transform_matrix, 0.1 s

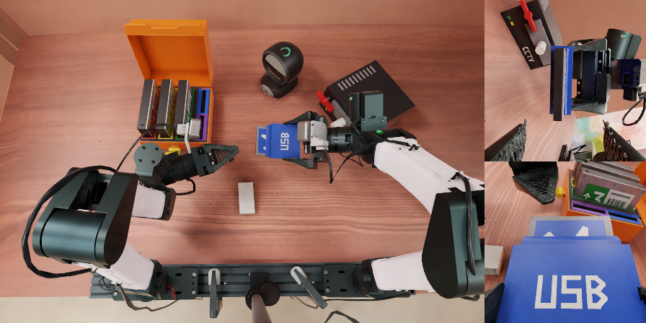R 317 -74 140, 16 90 -40, 96 -5 27, 82. L 292 60 146, 31 -95 -4, -29 -13 95, 53. Camera 58 28 787, 31 1 -95, -1 -100 -2
right matrix: -0.219 0.963 0.159 0.317 0.427 -0.052 0.903 -0.074 0.877 0.265 -0.400 0.140; gripper: 0.082
left matrix: 0.905 -0.291 0.310 0.292 0.284 -0.130 -0.950 0.060 0.317 0.948 -0.035 0.146; gripper: 0.053

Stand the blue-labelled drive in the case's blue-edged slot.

right matrix: -0.217 0.963 0.158 0.317 0.427 -0.052 0.903 -0.074 0.878 0.264 -0.400 0.140; gripper: 0.041
left matrix: 0.909 -0.278 0.310 0.298 0.286 -0.125 -0.950 0.055 0.303 0.952 -0.035 0.144; gripper: 0.052
